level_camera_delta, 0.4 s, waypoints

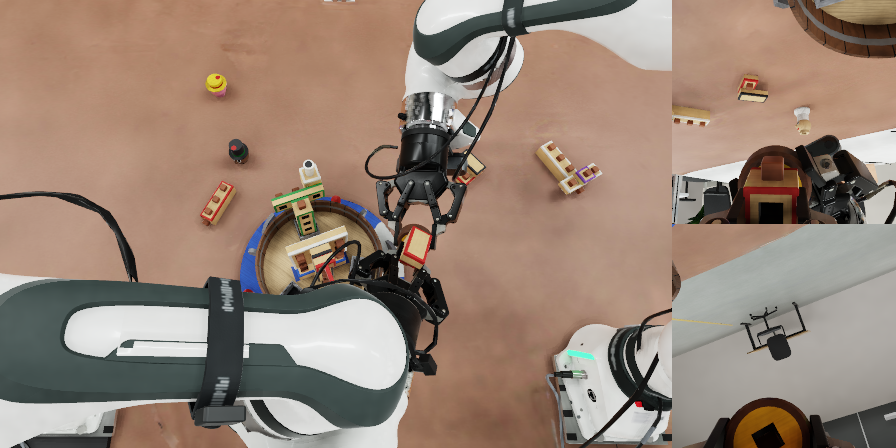R 119 580 169, -13 18 -98, 93 -33 -18, 52. L 106 556 141, 34 54 77, -89 -9 45, 31. Camera 849, 0 95 32, 100 0 0

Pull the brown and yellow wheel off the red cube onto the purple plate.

R508513518500500500460 L490487482500500500469
